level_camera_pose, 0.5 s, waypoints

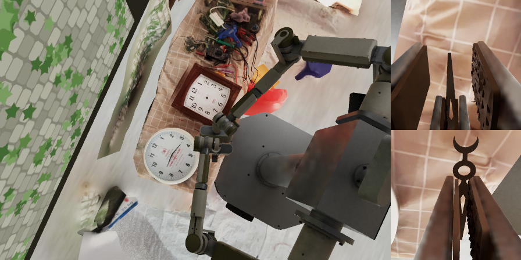R 100 1396 97, 2 95 -31, 100 -4 -6, 5. L 98 1393 61, 4 100 -5, -100 5 6, 24. Camera 1496, 0 99 12, 100 0 0
R525849274502595469600496494005 L524848265504600495400505506024

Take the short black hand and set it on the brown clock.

R524837284502595469600495493001 L524836254505600495400505507019
